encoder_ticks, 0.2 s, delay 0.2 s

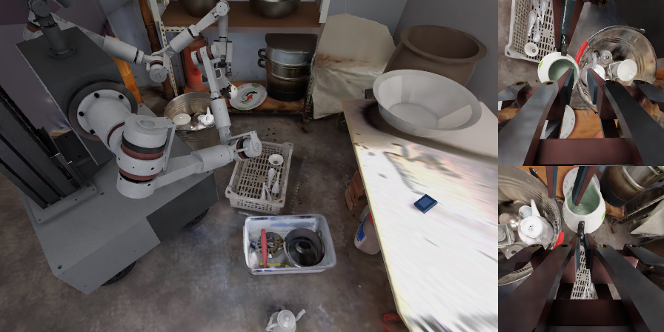R joints 153 -96 -133 -89 25 107 -2, 530 19 415, 52 17 -84, 73 -60 33, 5. L joints -143 -115 109 -66 -19 128 88, 550 82 434, -22 -14 -97, -76 64 8, 21. Camera -87 -827 1166, 42 48 -77, 75 -66 0
3784,951,539,1037,2331,3271,2028,5,424,743,3290,1297,1836,3505,3048,21

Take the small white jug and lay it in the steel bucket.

3776,941,567,1033,2312,3275,2000,0,424,743,3290,1297,1836,3505,3048,22
